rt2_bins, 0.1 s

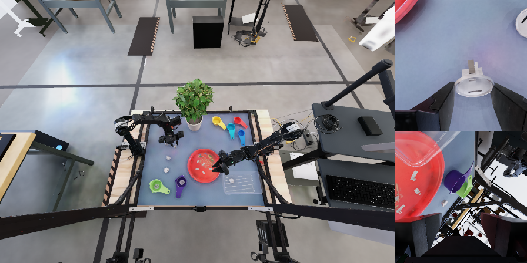R -140 -83 141, -32 87 -38, -61 11 78, 51. L 56 191 49, -48 -24 -84, -21 96 -15, 32. Camera -301 19 1035, 43 0 -90, 0 -100 0

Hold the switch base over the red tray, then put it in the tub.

0 128 128 128 128 128 128 89 119 123 128 126 128 130 255
